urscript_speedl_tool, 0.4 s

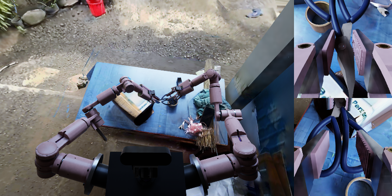R 156 1064 612, -70 70 -10, -14 0 99, 31. L 78 1080 596, 64 77 3, 5 -1 -100, 20. Camera 1269, 0 87 50, 100 0 0

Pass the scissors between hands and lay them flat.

speedl(in_tool([-0.011, 0.000, 0.023, 0.01, 0.00, -0.01]), a=5) # right
rq_move(255) # right
speedl(in_tool([0.000, 0.000, 0.000, 0.00, 0.00, 0.00]), a=5) # left
rq_move(254) # left
